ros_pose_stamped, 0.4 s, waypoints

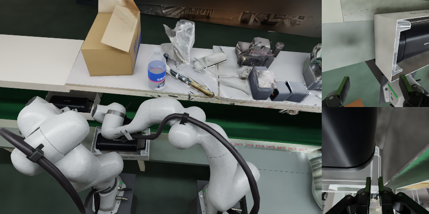R 317 146 107, 6 -69 -72, 99 14 -5, 18. L 227 510 135, -13 -43 -89, 6 -90 42, 91. Camera -182 6 1225, 52 4 -85, 9 -100 1
right_pose: {position: {x: 0.3173, y: 0.1463, z: 0.1068}, orientation: {x: 0.601, y: 0.707, z: -0.262, w: 0.264}}
right_gripper: {position: 0.0177}
left_pose: {position: {x: 0.2271, y: 0.5097, z: 0.1350}, orientation: {x: 0.973, y: 0.013, z: -0.070, w: 0.219}}
left_gripper: {position: 0.0908}

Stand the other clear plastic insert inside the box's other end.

right_pose: {position: {x: 0.3195, y: 0.1496, z: 0.0997}, orientation: {x: 0.604, y: 0.705, z: -0.263, w: 0.262}}
right_gripper: {position: 0.0286}
left_pose: {position: {x: 0.2272, y: 0.5097, z: 0.1351}, orientation: {x: 0.973, y: 0.013, z: -0.070, w: 0.219}}
